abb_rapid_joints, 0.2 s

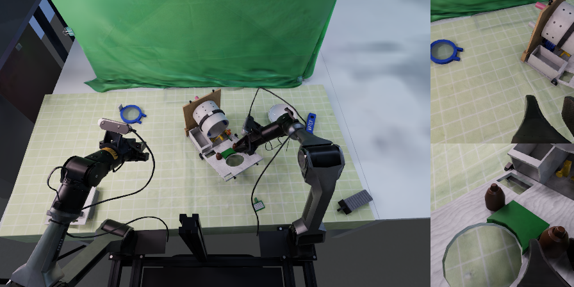R joints 4 113 -67 51 56 -96, 337 -103 67, -5 72 -70, 93 -23 -30, 29. L joints -20 46 -56 1 55 -2, 226 223 286, 69 -25 -68, -31 -95 4, 28. Camera -136 -10 934, 49 0 -87, 1 -100 0
T_ROB_R: MoveAbsJ [3.9,113.2,-66.7,51.2,56.3,-95.7], vmax, fine, tool0;
T_ROB_R: g_MoveTo 28.6;
T_ROB_L: MoveAbsJ [-19.7,45.9,-56.0,1.2,55.4,-2.0], vmax, fine, tool0;
T_ROB_L: g_MoveTo 28.5;

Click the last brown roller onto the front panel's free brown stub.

T_ROB_R: MoveAbsJ [4.0,112.6,-67.3,52.5,56.2,-95.6], vmax, fine, tool0;
T_ROB_R: g_MoveTo 27.2;
T_ROB_L: g_MoveTo 27.6;
